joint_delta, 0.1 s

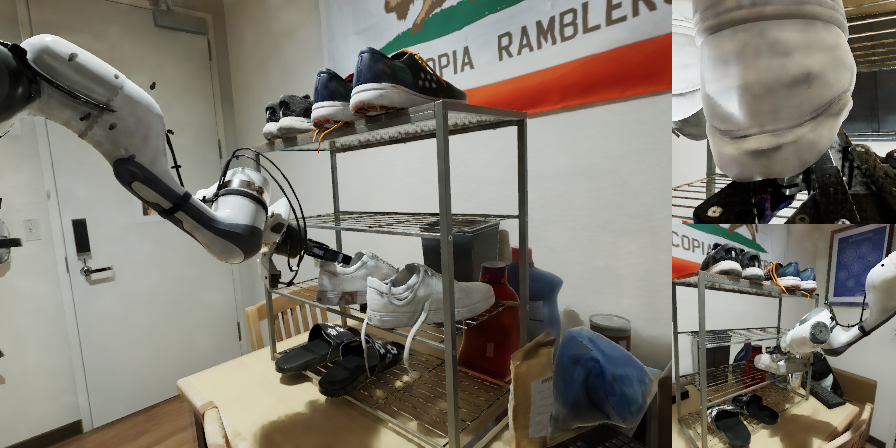R joints -20 1 18 -125 -115 159 125, 677 -35 342, 83 -35 -43, 39 92 2, 11. Camera 84 -655 524, 68 73 -12, 73 -68 -7

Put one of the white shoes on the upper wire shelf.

R514402512415539496499489
